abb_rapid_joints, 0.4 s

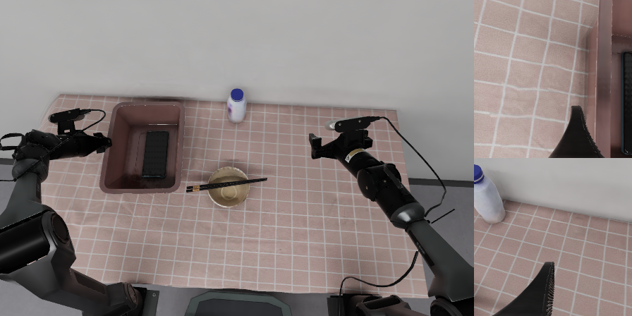R joints 12 85 -54 0 11 0, 416 -205 203, 77 18 -61, 23 -97 -1, 89. L joints 32 104 -72 -34 45 41, 408 428 119, 48 -17 -86, 8 -97 24, 48. Camera 48 36 877, 40 0 -92, 3 -100 2
T_ROB_R: MoveAbsJ [12.2,85.3,-54.4,-0.1,10.8,-0.1], vmax, fine, tool0;
T_ROB_R: g_MoveTo 89.0;
T_ROB_L: MoveAbsJ [31.6,104.2,-72.1,-33.7,45.3,41.2], vmax, fine, tool0;
T_ROB_L: g_MoveTo 48.3;

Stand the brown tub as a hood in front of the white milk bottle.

T_ROB_R: g_MoveTo 90.1;
T_ROB_L: MoveAbsJ [31.2,110.5,-76.8,-35.2,49.7,42.8], vmax, fine, tool0;
T_ROB_L: g_MoveTo 47.9;
